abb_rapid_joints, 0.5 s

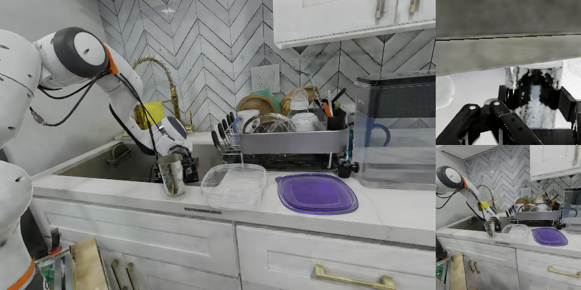R joints 43 39 -14 -104 -32 58 153, 373 37 297, -51 -86 5, 86 -51 0, 59. Camera 184 -480 557, 53 78 -33, 80 -59 -11
MoveAbsJ [43.1,39.4,-14.0,-103.7,-32.3,58.4,153.5], vmax, fine, tool0;
g_MoveTo 59.3;

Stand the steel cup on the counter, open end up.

MoveAbsJ [45.9,42.6,-16.2,-101.6,-30.1,57.7,152.9], vmax, fine, tool0;
g_MoveTo 19.4;
